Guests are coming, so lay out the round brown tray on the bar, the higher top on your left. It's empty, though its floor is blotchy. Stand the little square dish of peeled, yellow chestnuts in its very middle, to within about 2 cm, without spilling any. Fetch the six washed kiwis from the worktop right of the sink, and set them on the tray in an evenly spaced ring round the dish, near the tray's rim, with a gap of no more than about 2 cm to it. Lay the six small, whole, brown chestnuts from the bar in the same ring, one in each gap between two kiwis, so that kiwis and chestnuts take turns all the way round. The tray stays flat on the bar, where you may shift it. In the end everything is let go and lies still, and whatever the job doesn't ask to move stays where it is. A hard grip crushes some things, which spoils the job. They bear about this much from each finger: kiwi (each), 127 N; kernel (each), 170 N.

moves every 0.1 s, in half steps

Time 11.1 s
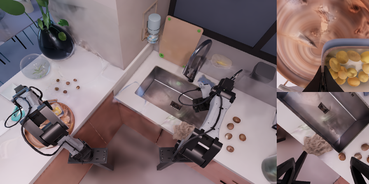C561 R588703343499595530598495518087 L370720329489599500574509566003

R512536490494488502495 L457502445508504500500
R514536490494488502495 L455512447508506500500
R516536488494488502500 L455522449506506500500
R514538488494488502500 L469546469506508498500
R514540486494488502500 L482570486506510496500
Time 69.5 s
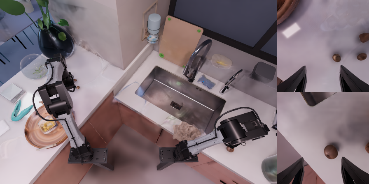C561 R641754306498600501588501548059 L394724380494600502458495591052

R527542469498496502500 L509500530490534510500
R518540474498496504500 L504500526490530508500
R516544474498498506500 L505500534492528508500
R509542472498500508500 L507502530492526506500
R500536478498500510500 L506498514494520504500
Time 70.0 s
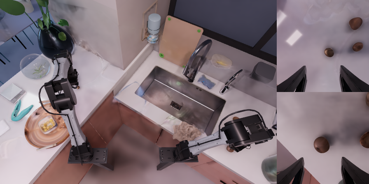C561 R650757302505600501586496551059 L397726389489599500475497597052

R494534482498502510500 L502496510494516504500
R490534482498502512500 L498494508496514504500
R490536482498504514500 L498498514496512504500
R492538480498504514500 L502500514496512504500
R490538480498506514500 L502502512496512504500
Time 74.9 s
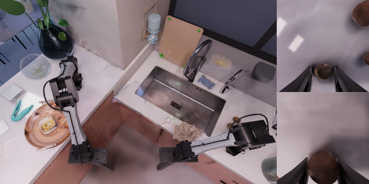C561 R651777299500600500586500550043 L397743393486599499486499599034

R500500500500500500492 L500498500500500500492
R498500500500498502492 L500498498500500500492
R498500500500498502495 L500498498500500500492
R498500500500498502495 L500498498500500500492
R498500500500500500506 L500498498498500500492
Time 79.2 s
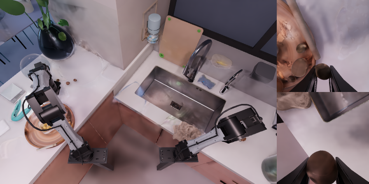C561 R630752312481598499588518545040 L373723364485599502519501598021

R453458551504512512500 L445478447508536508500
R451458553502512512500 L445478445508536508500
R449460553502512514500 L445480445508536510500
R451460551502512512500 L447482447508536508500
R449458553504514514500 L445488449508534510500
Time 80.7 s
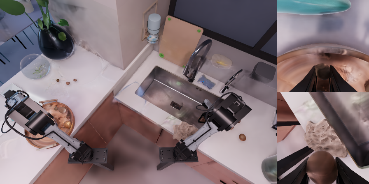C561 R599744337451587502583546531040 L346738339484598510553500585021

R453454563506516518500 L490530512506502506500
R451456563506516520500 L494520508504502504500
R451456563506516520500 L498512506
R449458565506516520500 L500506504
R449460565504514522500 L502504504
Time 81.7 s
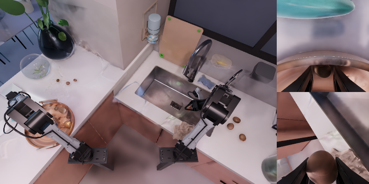C561 R578737355433574510574564521040 L345741340483598512554499584033

R441466559504516526500 L504476500
R441466559504516524500 L508458498
R441468557506516524500 L510442494
R435468555506516524500 L522416498500500500500
R431468553506516526500 L530396503502498500500
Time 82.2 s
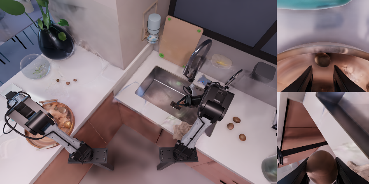C561 R565734361425565512566574515040 L348738339485598511554499584033

R437466551508516524500 L532392505502498500500
R439462551510516524500 L552404515500498496506
R439458549512516522500 L570420519498496492506
R439454549514516522500 L578434521496494490500
R435450549516516520500 L582444520496492490505
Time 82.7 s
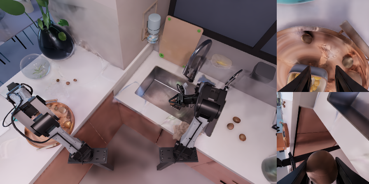C561 R552733364418555516556582508040 L358726343489599510556498583039

R435450549518516522500 L582448522496490490505
R437450547518516522500 L578450525496490490500
R437450547518516522500 L582456526496490490505
R437448547518514524500 L583458528496488490505
R437448547520514524500 L582460526498488490500
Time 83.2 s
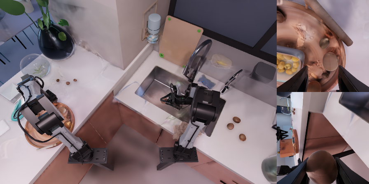C561 R538731365414546522548588502040 L374723350497600505556498583047

R437446547520514524500 L583460528498488490506
R435444545522512524500 L583460528498486490505
R437438547524512522500 L581460529498486490500
R435436549526512524500 L583462528496486488505
R433432549526512524500 L584466526494486486505
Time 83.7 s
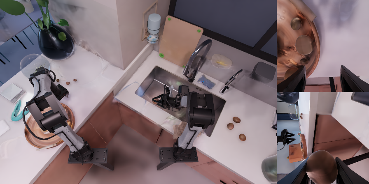C561 R525731365412538528538592496040 L390720357504600503555496584055

R433428551528510523500 L582470524494488486500
R435424551530510521500 L584478522492488484500
R435426553530512519500 L584484522488488482500
R435432549528514519500 L584486522488488482507
R433438545526514520500 L586486522488488482507
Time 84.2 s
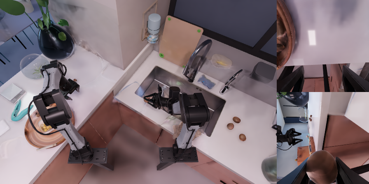C561 R511728366409528531528596496040 L406718365512599501553493584061

R435438543526514520500 L586484520488488482507
R433434543526516522500 L586484522486488482500
R433432543526516522500 L586484522486488484505
R433434541526516522500 L586486520486488484500
R433432541526516522500 L586484518486488484505
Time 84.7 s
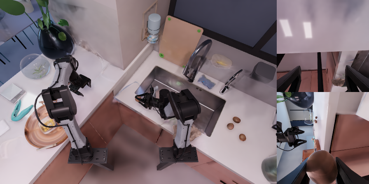C561 R497727366409521535520598494040 L423717372521598497552491585069

R433430541528516521500 L586484518486488484500
R431426545528516523500 L586484518486488484505
R429424547528516525500 L586486518486488484500
R429424549528516525500 L586486516486490484506
R429426547526516526500 L586486516488490484500
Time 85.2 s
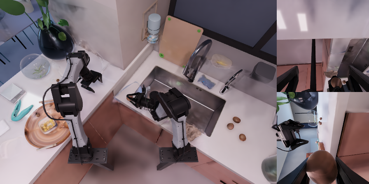C561 R484726368409516539514599494040 L439716379530595495550489586077

R431426549526516524500 L588488512486490486505
R433428551526516524500 L588490510486490486500
R437430555524512522500 L590494506486490488500
R443434553524510518500 L584498500484490488500
R459436545522510516500 L560496495486490492500
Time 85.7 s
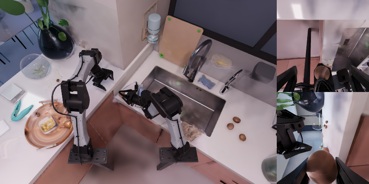C561 R472723374410509543509600497040 L456716383537593492549488586081

R467444537520508514500 L550500489488490494500
R473452531516506512500 L540504481488490496500
R475454528516504512500 L538508479490492496500
R474450526516504512500 L538508477490494496500
R478448522518504512500 L526500482492494496500
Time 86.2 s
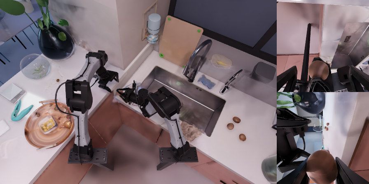C561 R469723376411509544509600497040 L464719381539591488547491588081

R478450522518504512500 L520494486494494498500
R480450522518504512500 L518494486496494498500
R480450522518504512500 L520494482496494500500
R480448522518504514500 L522494480496494500500
R478446520518502514500 L520486484
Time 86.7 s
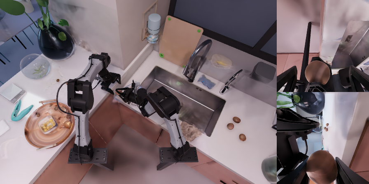C561 R468723377411510545509600497040 L467723379540591486547493588081

R478446520518502514500 L518480486
R482444520518502514500 L512476488
R484444518518504514500 L508472490
R484446516518504512500 L506472490
R486446516518504512500 L504470490
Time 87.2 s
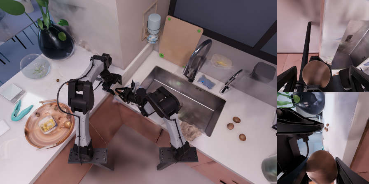C561 R467723378411510545509600497040 L468724379540591487546493588081

R486446516520502512500 L504470490
R488448516518502512500 L504470488
R494458510516502510500 L504474488
R496472504512502508500 L502484488
R498484500508500504500 L500496490
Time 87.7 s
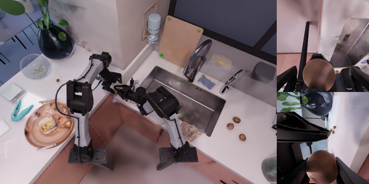C561 R465717380411502546504600503040 L469719379540591489544491589081

R500492500 L500504494
L500506496
L500506498
L500506500
L500506500
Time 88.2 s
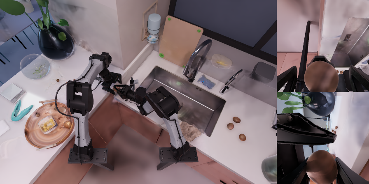C561 R465716380411501546504600505040 L469719378540591488544492589081

L500506500
L500504502
L500504502
L500504502
L500504502
L500504502
L500504502
R500502500498500500490 L500504502500502500460
L500504502498502500460
L500504502500502500460
L500502504500500500460
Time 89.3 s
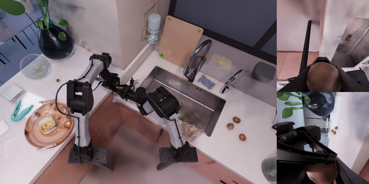C561 R465717380412501547504600505039 L468720377540591487544494589038

L500498506502500500462
L500498506502500500463
L500498506502500500464
L500498504
R500500498500500500519 L500498504
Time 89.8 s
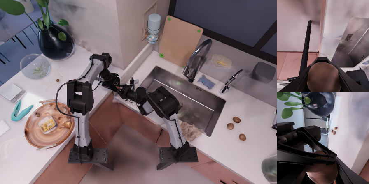C561 R465717380412501547504600505039 L468720377540591486544494589037

R500500498500500500519 L500498504
R512500494500500500514 L486496506
R522500488 L472496509
R536500479 L448494511
R547500471 L428494511500502500490
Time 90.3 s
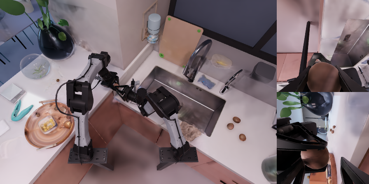C561 R467718378411502546505600504057 L467719379540591488545491589037

R562488473500500500500 L410494506502504504490
R570474475 L404494498502510508490
R572468477506500502500 L404494494502514512490
R572474479504500498500 L402494490504516514490
R572482481502498494500 L400498484506518516490
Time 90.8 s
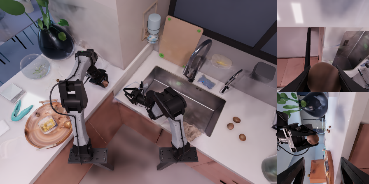C561 R482720374412506548507600500057 L448718383537592492547488587037

R570486481500498492500 L400500480504518516490
R572496483498498490500 L400498474506520518490
R572508483494498486500 L399496466506520518490
R570514483492498484500 L399494462506520518490
R570516483490498484500 L401488458508522520490
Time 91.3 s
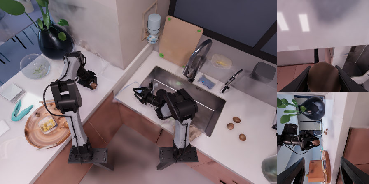C561 R497718374414511550512599498057 L430721381530595492555490583037

R570518481488496484500 L401480458514522522490
R570522481488496484500 L403478458516524522490
R570524481486496482500 L403480458516524522490
R568526477486496482500 L403484460516524522490
R568528475484494482500 L405488458516524522490
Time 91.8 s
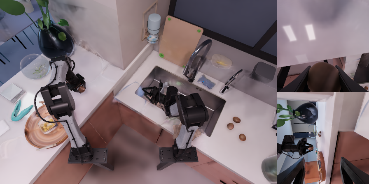C561 R510719375416520551520598494057 L414720374522598496564489576037

R570530475482494482500 L405488456516524524490
R568530475482494482500 L405486458518524524490
R566524479484494482500 L405486458518524524490
R564520479484494482500 L405486460518524524490
R566522477484494482500 L405488460518524526490
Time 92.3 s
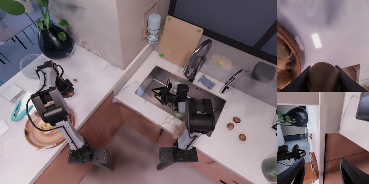C561 R527723375421534551531594485057 L396720366512599503573490567037

R566522475482494482500 L405488460518524526490
R566522473482494482500 L405488460516524526490
R563520469480494484500 L405488462516524524490
R561518467480494484500 L405488462516524524490
R559520465480494484500 L407492462516522524490
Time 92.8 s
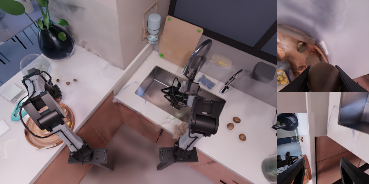C561 R541725376426546550541589479057 L380721359504599509580491559037

R559524463478494484500 L409492462514522524490
R561532461476496484500 L409496466514522524490
R561536459474498484500 L409500468514520522490
R561534457474498484500 L414516474512518520490
R561532457474498484500 L420530477510518518490
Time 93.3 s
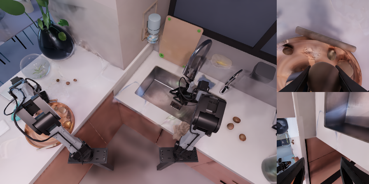C561 R557728374433558546550581471057 L361723351495598517586496551037

R561530459476498484500 L444556493508514512490
R561530457476498484500 L464578505504512508490
R559528453474496484505 L480576512504508504490
R559528453474498484505 L484562514504504506490
R557528451474498484500 L484542514506502506490
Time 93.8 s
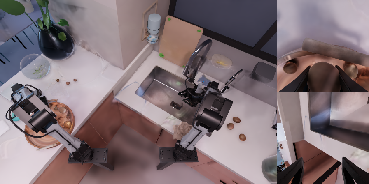C561 R572732372442570543559572464061 L356736350494598517588497547037

R557528449474498486500 L488532512506502506490
R557528449474498486500 L492522508506502504490
R557526449474498486500 L496514504
R555526447474498486500 L500508502
R553526445474498486500 L500506500
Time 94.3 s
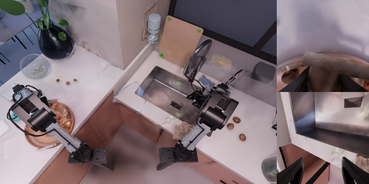C561 R587736367453580538567560456061 L355738352492598519588498547037

R553528445474498488500 L502508498
R551526443474500488500 L502508498
R553526445474500488500 L502504498500500502522
R551524445474500488500 L500500500500500502522
R553526445474500490500 L498488498500500502520
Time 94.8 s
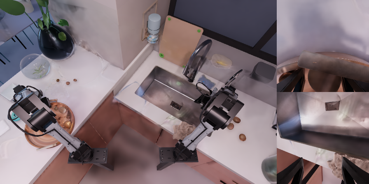C561 R600740363463587532572549450061 L355740352492598520588498547057

R551526445474500490500 L500478494
R551526445474500490500 L502464492
R549524445476498492500 L506448490
R549522445476498492500 L508424494
R549524445476500492500 L510402498504496506500
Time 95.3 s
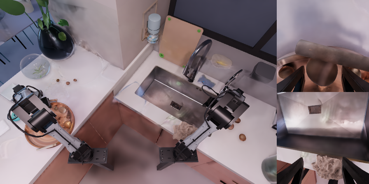C561 R614744358474593526575537445061 L357738350494598518589497546057

R549524445476500492500 L516396520506488508500
R547524445476500492500 L527404534506480508500
R549524447476500494500 L537426553504470508500
R549524447478500494500 L539446561504464508500
R549524449478500494500 L535458563504456508500
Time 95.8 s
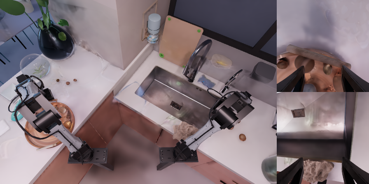C561 R629748352485597518577523440061 L364726360490597521585498553057

R547526447478500494500 L527462564506450510500
R547526451478500494500 L521466568506444512495
R549526453480500494500 L519476568506442514495
R551528453480500496500 L519490570504442512500
R551528455482500496500 L519500566504440512500
